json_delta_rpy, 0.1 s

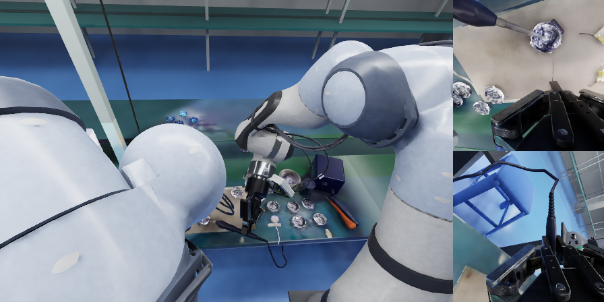R 217 -81 93, -86 30 -41, -23 50 84, 16. L 364 67 56, 23 -19 -95, 15 98 -16, 1. Camera -87 10 742, 71 -4 -70, -2 -100 4

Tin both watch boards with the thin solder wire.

{"right": {"position": {"x": 0.5, "y": 0.8, "z": 0.0}, "rotation": {"roll": -0.2, "pitch": 0.4, "yaw": 0.0}, "grip": 0.00}, "left": {"position": {"x": -2.2, "y": -3.3, "z": 1.1}, "rotation": {"roll": -0.1, "pitch": -1.2, "yaw": -4.0}, "grip": 0.00}}
